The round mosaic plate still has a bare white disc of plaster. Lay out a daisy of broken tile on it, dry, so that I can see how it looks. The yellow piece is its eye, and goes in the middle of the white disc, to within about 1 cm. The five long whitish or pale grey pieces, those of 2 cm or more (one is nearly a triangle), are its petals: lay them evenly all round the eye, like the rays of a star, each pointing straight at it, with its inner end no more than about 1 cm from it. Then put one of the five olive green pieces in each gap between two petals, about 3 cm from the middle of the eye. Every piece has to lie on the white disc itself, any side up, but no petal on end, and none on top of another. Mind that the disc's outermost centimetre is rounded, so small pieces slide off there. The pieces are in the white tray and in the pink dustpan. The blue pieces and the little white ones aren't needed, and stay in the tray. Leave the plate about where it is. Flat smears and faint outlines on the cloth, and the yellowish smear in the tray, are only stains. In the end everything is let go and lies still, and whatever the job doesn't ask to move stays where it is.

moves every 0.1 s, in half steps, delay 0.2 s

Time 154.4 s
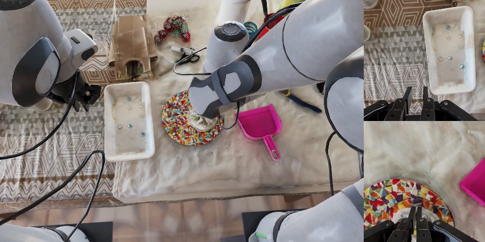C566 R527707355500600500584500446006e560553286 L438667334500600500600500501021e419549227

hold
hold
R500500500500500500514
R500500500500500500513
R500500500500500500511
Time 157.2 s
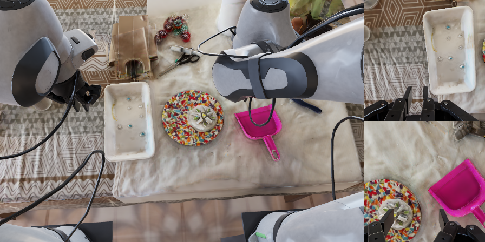C566 R543684353501600501592499461076e571547262 L438667334500600500600500501021e419549227

R544484462496482502500
R544490464496482500500
R543490468496482500500
R539490470496484500500
R535490471496486500500
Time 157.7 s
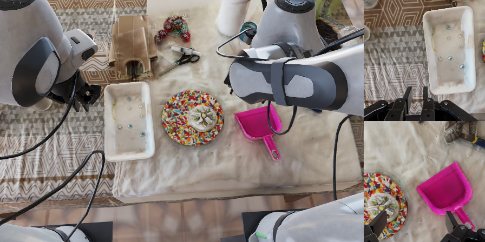C566 R550680350500600501595500469089e575546254 L438667334500600500600500501021e419549227

R533490473496484500500
R533492473496482500500
R533492473498480500500
R527492475498484500500
R521492476496488500500
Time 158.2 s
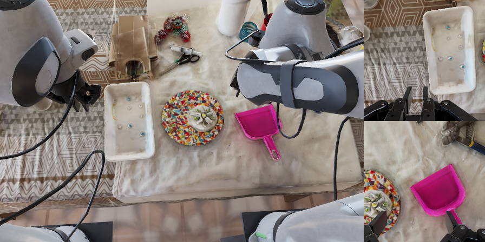C566 R554680348500600501597500475089e576547252 L438667334500600500600500501021e419549227

R516492478496492500500
R514494479496494500500
R514494479496494500500
R514494479496494500500
R512494483
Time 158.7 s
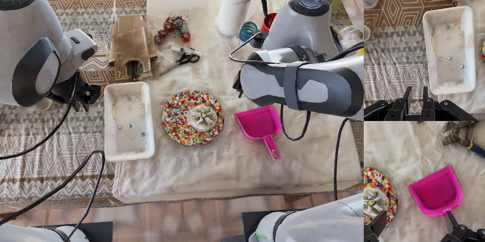C566 R556680347500600501598500479089e577547250 L438667334500600500600500501021e419549227

R507494487
R501496492
R498498496
R496500500
R496502502
